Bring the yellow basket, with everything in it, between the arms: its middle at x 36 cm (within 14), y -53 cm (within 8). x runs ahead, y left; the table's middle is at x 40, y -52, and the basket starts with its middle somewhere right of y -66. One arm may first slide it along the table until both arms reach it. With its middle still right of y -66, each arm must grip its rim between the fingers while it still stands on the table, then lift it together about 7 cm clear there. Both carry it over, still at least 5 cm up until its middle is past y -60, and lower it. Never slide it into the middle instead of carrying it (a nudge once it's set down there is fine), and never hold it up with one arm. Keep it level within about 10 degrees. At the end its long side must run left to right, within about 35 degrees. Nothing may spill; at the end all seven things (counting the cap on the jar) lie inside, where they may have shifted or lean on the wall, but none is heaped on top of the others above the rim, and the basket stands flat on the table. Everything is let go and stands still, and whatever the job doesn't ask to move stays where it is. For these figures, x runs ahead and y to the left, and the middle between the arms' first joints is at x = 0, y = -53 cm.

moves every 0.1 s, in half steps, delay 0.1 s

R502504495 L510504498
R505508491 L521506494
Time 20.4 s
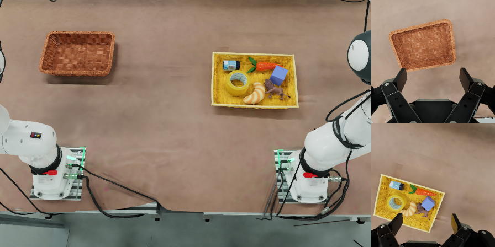C568 R602695462503600496597498524089e618632348 L384693464497600506598504479087e365629342

R512518480501502502500 L545514489
R517524472 L569520483499498498500
R523530461501504504500 L586524478500498496500
R526528451502504506500 L594528477500498496500
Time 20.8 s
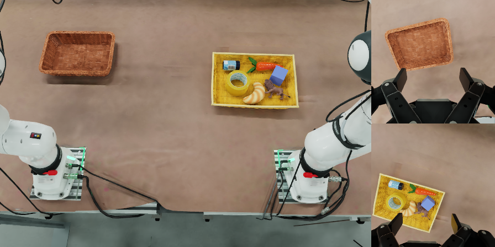C568 R603699461503600495597498524089e619631347 L390695462497600505598504479087e366629342

R528528446503504507500 L596530477501496493500
R527526444504506509500 L595530475501496491500
R523528444504506511500 L594530476500496489500
R521530444503506512500 L593530474498496490500
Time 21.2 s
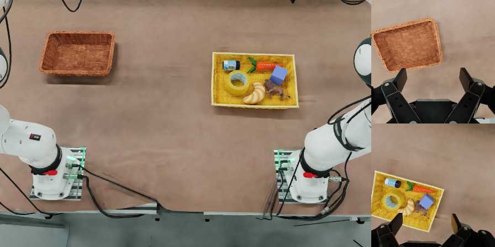C568 R607704456502600495598499521089e620630343 L403700459499600505598502479087e368629341

R519532445503506514500 L591532474497494488500
R518532448503508514500 L594534476497494488500
R518532448504508516500 L594534477497494488500
R518532448504508516500 L594536477497494488500
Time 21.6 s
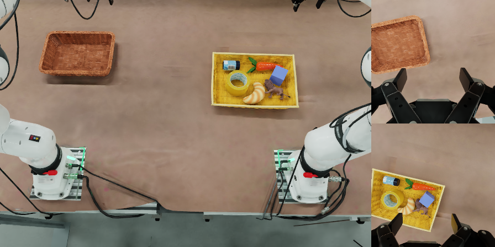C568 R611710450498600494598503517089e622628337 L416705455503600504598498480087e369630342

R518530448504508516500 L594536477497494488500
R517530450504508516500 L594536477499494486500
R517530450507508517500 L594536477499494486500
R516532453507508517500 L594536476497494486500
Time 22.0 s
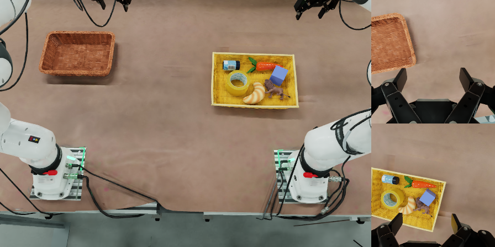C568 R614716445493600495599508512089e624628331 L431711451508600502598492482087e371630343

R516532453507508517495 L594536476497494486500
R516532453505508517495 L594536476497494486500
R514530454505508517492 L594538476497492486493
R514530455505508517500 L592540476497492486493
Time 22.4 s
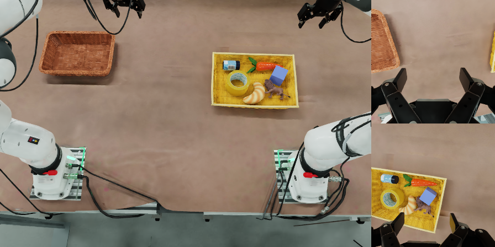C568 R617722440488599496599513508084e626627327 L443716448513599501598487484087e373631345

R514530455507508517491 L592540476497494486489
R513532456507508517495 L592540476497494486500
R513532456506510515490 L592540476497494486492
R511532457506510515495 L592540476497494486500
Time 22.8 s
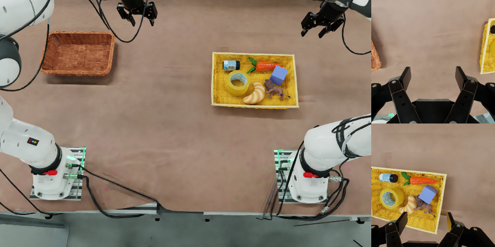C568 R620728435482598496598518503075e627627324 L455722444518598500597482486076e376632347

R510532460506508515489 L592542476497494486492
R510532460507508517494 L592542476495494487495
R510532461506508515489 L592542476495494487491
R510532461508508514494 L592542476495494487495
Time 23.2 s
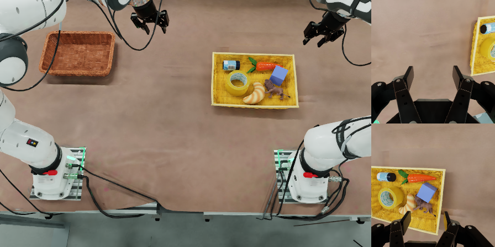C568 R623735431477597497597523498064e628627322 L468729441524597499596477488067e379634351

R509532464508508514490 L592542478496494489491
R507532463508508514495 L593542480496494489500
R506532465507506512491 L596542481496494489492
R506532465507506512495 L597542483497494488500
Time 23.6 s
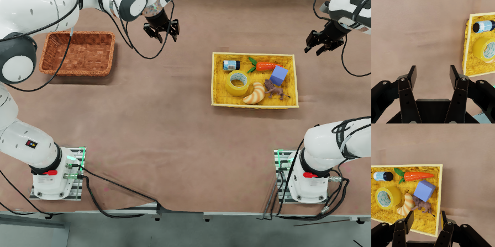C568 R626742426473596498596527495054e629627321 L479737437527596499596473490058e383637354

R504532468507506512492 L597542485497494488494
R503534469506506510500 L595544486496496491500
R503536471508504510494 L595546486497496493500
R502538473507504508500 L594546488497496493500
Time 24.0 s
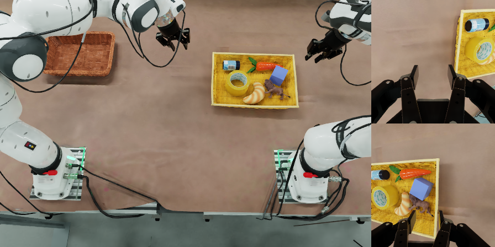C568 R627749422470595500595530492046e630627320 L491744433531595498595469492052e388641359

R501540476507504508500 L593550491498496494500
R502542478505502507500 L590552494
R501546480504502505500 L587554497
R500550485504502505500 L585556498
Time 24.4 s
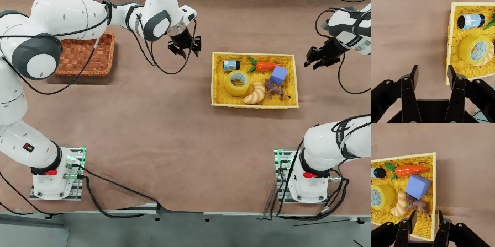C568 R628756419468595501594532491043e630627321 L503753429534594496594466494052e394647363

R497554488 L582560502
R496554491 L577562504
R496542495 L559546509
R493536499 L550542512
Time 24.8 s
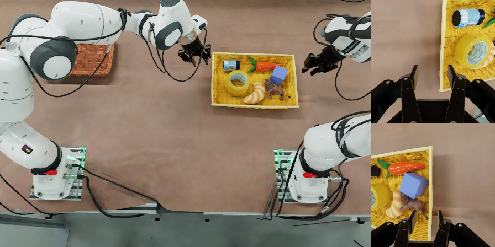C568 R628763416467594502594533491043e630627323 L514762426534594495594466494052e401654367

R492532501 L542534513
R490528502 L538530515506498500500
R492526501 L535526512506498500500
R494522500 L530524512
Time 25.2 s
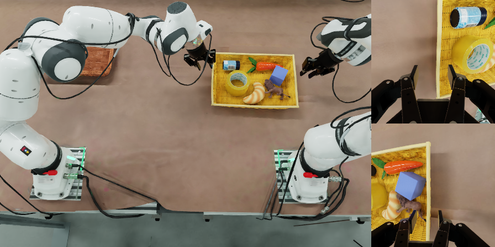C568 R627768416467594502594533491043e630627327 L519768426535594495594465494052e405659369

R494518502 L526522511
R494516502 L522518513
R494514502 L520516513
R494514502 L520514513
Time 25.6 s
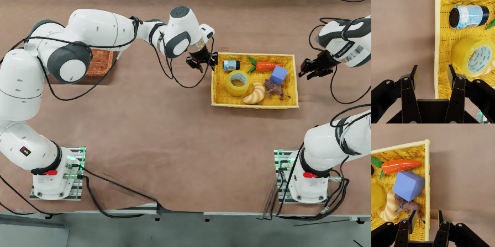C568 R627770416467594502594533491043e629628330 L521772425535594496594465494052e407662370

R494512502 L519510514
R494510502 L518510512
R494510502 L516510513
R494508502 L514506514
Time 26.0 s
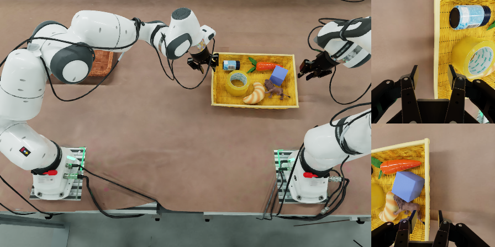C568 R626771416467594502594533491043e629628331 L522774425535594496594465494052e408663370

R496506501 L513504512
R496504501 L512500513
R498504501 L512498513
R496502501 L512498513
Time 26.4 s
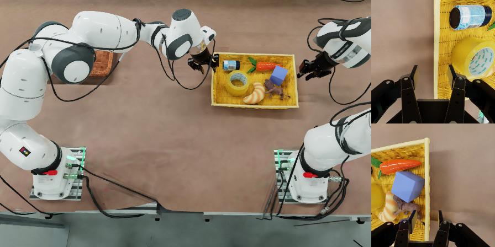C568 R626772416467594502594533491043e629628331 L523774425535594496593465494052e409664370

R496502501 L512498513
R496502501 L509500512
R496502501 L509500512
R496502501 L510500509
L507500508
L507500508
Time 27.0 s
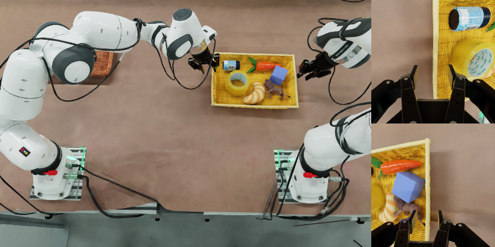C568 R626772416466594502594534491043e629628331 L523774426535594496594465494052e409664370

L506500509
L506500509
L506500509
L507500508
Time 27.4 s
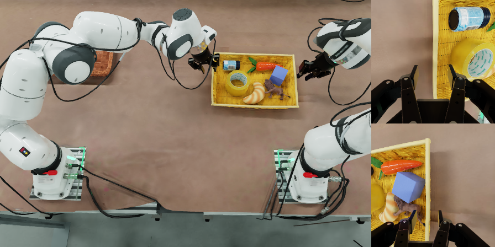C568 R626772416466594503594534491043e629628332 L523774426535594497594465494052e409664370

L507500506
L506500504
hold
hold
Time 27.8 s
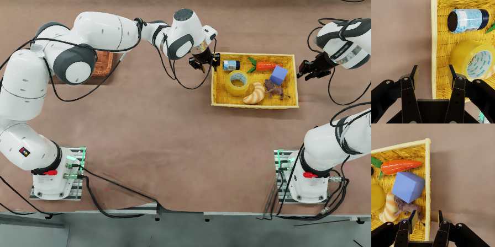C568 R626772416466594503594534491043e629628332 L524774427534594497594465494052e409665370

hold
hold
hold
hold
hold
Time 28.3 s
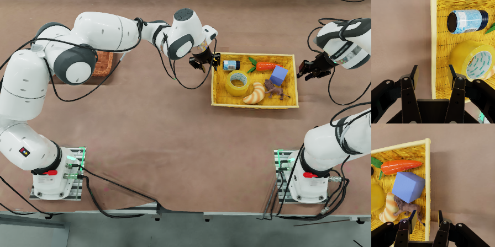C568 R626772416466594503594534491043e629628332 L524774427534594498594465494052e410665370

hold
R494512500 L501512497
R488524498 L504526494
R482542499 L510542494
R481560497 L517554495
R481570497 L521558498
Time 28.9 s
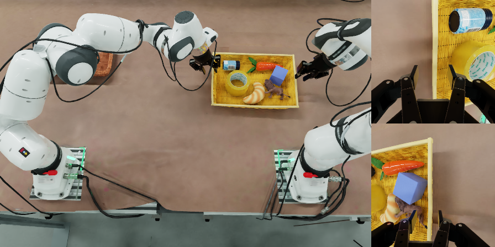C568 R623774416465593505593536491043e628628334 L525778426534594498594466494052e411667371

R482574499496498495500 L524558501
R486566501496496495500 L522550502
R486558503497496497500 L520542503
R490540508 L515526505
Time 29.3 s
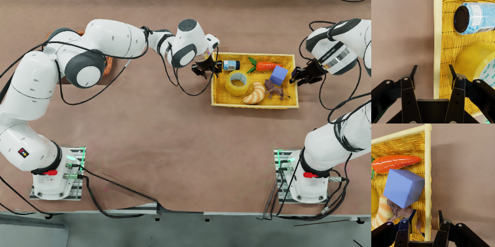C568 R620784414465594504593535491043e626630342 L527787426534594498594466494052e414673372

R494526513 L510514504
R497514514499500498460 L506504504500500500460
R497508514499500498460 L503498503500500500460
R496506512500500500460 L501496502500500500460
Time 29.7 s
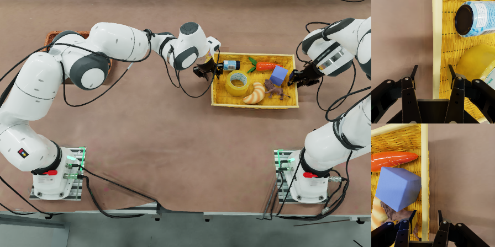C568 R620787414466594503594534491034e624631346 L529790426534594498594466494042e416676372

R496504512498500501474 L498496501500500500467
R498506512499498498489 L498498501499500503483
R500506511497500499489 L494500500499500503488
R500506511497500499489 L494500500499500503488
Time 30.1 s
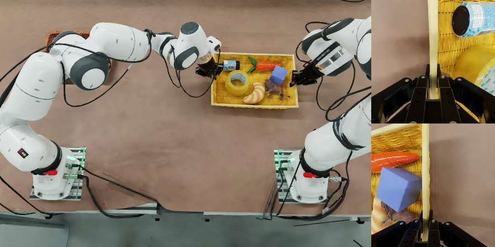C568 R619787415466594504593534492012e624631347 L530789426535594498594465494012e416676372

R500506511 L494500500499500503488
R500506511 L494500500
R500506511 L494500500
R500506511 L494500500
R499506509 L495500498
R500496506 L497492497
R503488501 L498482494
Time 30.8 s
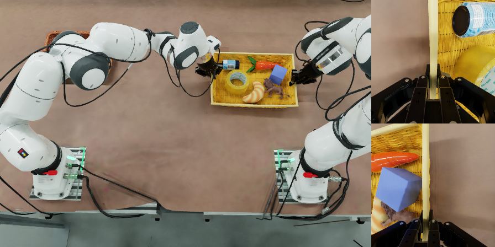C568 R619787416466594504594534492012e623631347 L529789427534594499594465495012e416676372

R504466499 L499462492
R503446497 L499444492
R502424495 L499424492
R501404493 L498406490
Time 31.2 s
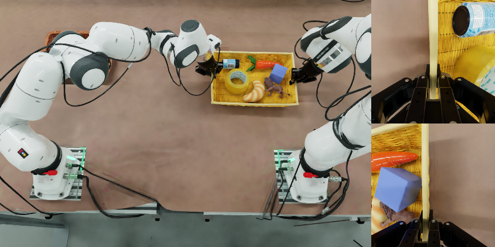C568 R620785417468595501594532492012e624631345 L529787427534594498594466496012e415675372

R498392490504502505490 L496396489
R497388486504502505490 L495394487
R495402483506502504490 L494410485
R494420479506502504490 L493430481
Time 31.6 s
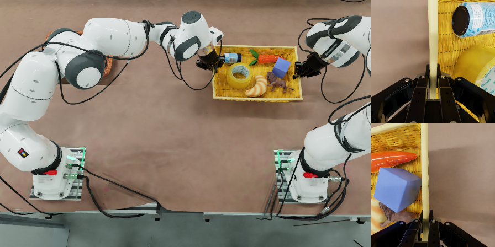C568 R620776419467595501594533492012e626629338 L530776428533594499594466496012e414671371

R493442477503502503490 L492454480
R493460477 L492472480
R493470477 L491482478
R493472477 L491484478
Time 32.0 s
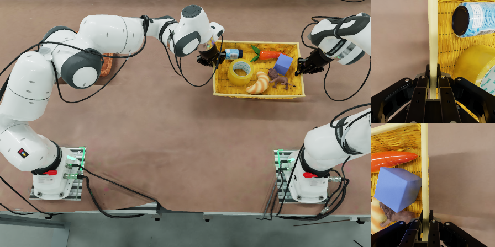C568 R620770419467594501594533492012e628628332 L530771429534594499594467495012e413668369

R493472477 L491484478
R493472477 L491484478
R493472477 L491484478
R493472477 L491484478
R494472481 L492484480
R495474487 L492484486
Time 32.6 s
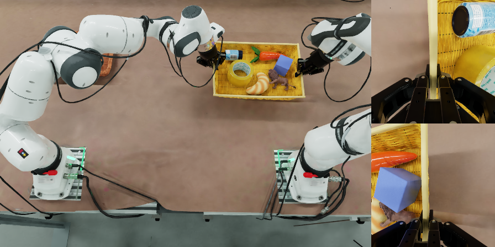C568 R620770417467594500594533491012e628628331 L530771427533594499594467495012e413668369

R497476497507500501490 L494486491
R498480505507500501490 L497492497
R501482508507500501490 L498496501
R502482510506500500490
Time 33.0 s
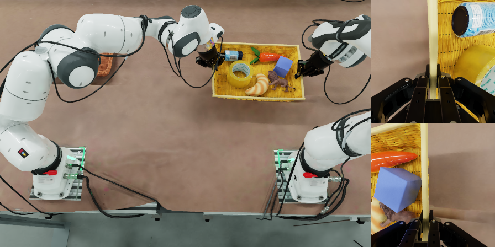C568 R619769414466594500594534490012e629627328 L529769426533594498594467494012e412666368

R503484512506500500490
R503484512506500500490
R503484512506500500490
R505484513506498500490
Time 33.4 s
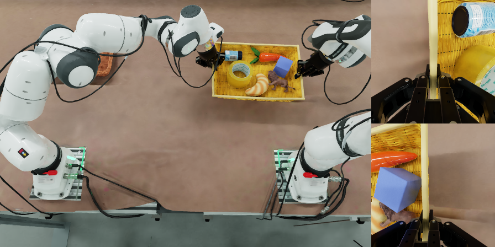C568 R619769414466594500594534490012e629627327 L529769426533594498594467494012e412666369

R505484513506498500490
R505484513506498500490
R505484513506498500490
R505484513506498500490
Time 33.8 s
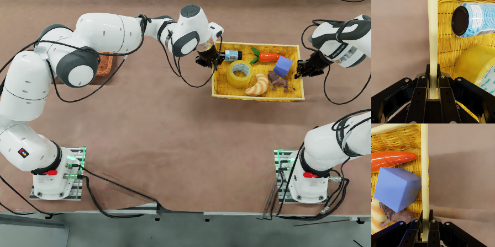C568 R619769414466594500594534490012e629627327 L529769426533594498594467494012e412666369

R505484513506498500490
R505484513508498499490
R505484513506498500490
R505486513506500500490
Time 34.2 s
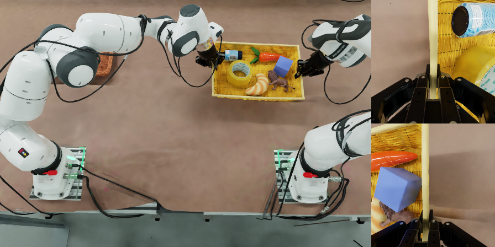C568 R619768414466594500594534490012e629627327 L529769426534594498594466494012e412666369

R504490511
R504490509 L501502497
R504490509 L501504497
R493490509 L490502496
R483490507 L478502494
R457490504 L453502491
R434492501 L428502488
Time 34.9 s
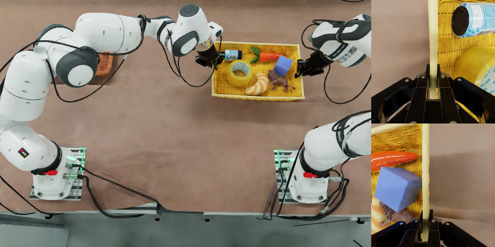C568 R618768415466594500594533491012e629627326 L528769426534594498594466494012e411665369

R411492499 L408502485
R400492497505500502490 L396498481
R393494497506500504490 L390496479
R393494497506500504490 L389494475
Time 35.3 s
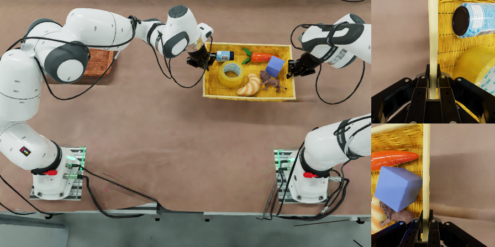C568 R607768414468595500594532491012e628627325 L518770425535594497594465495012e405658368

R395496497507500506490 L391494475503498501490
R398496498506500504490 L393494474
R398496498506500504490 L393494474
R399496500506500504490 L395492475
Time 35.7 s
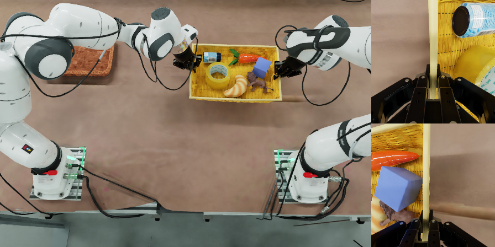C568 R591767412468595500595532493012e625627325 L501770423535594497594465495012e396649365

R399496500506500504490 L395492475501498502490
R399498501504500505490 L396494477
R400502503504500505490 L396494477
R401504505504498505490 L394494478503498501490
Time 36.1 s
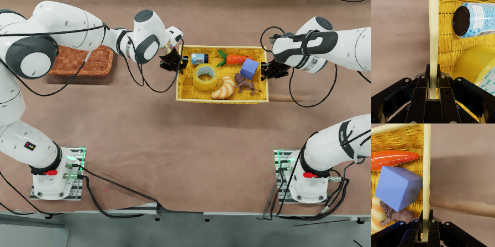C568 R577766409468595501595532494012e623627325 L487770420535594497594465496012e389643361

R399506510 L393494480
R397508513 L391494481503496503490
R396512514 L390494484
R396512514 L390494484
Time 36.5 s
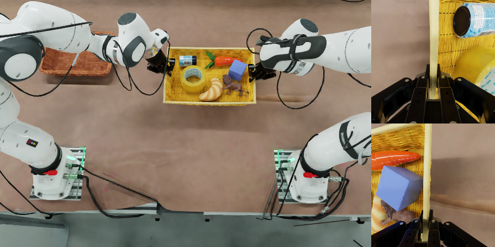C568 R565765408468595501595532495012e621627326 L475770418535593497593465497012e384638356

R396514514 L390494484
R396514514 L390494484
R399528512501500504490 L395506484
R404542513 L400518486
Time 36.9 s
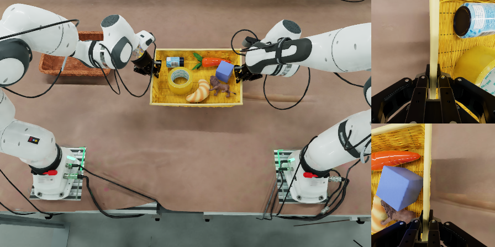C568 R551765406468595501595532496012e616628330 L461770416535594498594465498012e379634351

R423566513 L418542488
R442586517 L436562491
R464598519 L460574497
R483604522 L478582500
